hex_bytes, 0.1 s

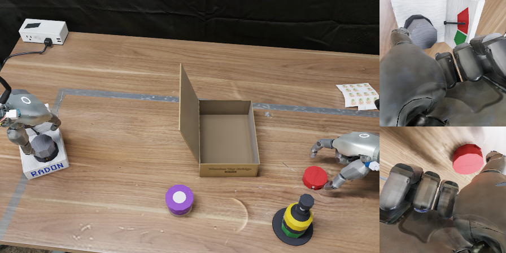R 326 804 472, -26 96 -4, 19 0 -98, 77, tips -53 -123 233, -50 -214 234, -13 -144 130, 6 -146 130, 25 -150 123. L -358 746 528, -23 97 10, 40 0 91, 67, tips -44 126 238, -44 203 237, -12 143 138, 9 144 134, 28 149 125. Camera 849, 0 80 60, 100 0 0

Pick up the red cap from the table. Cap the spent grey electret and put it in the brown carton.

7FD80280B80080080027280080080080080080080080080080080080080080080080080480680080080042A800800800800800800800800800800800800800800800
